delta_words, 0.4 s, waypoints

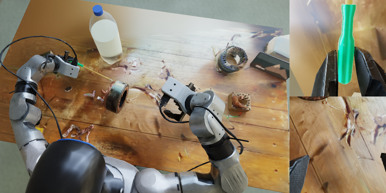R 89 580 169, -38 87 32, 56 -6 83, 81. L -309 724 388, 31 80 51, -39 59 -70, 16. Camera 797, 0 95 30, 100 0 0

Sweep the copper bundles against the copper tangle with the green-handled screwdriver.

R near 1 tipaway 0 open 1 L left 14 down 15 near 9 tipnear 3 cw 1 tipleft 2 close 16
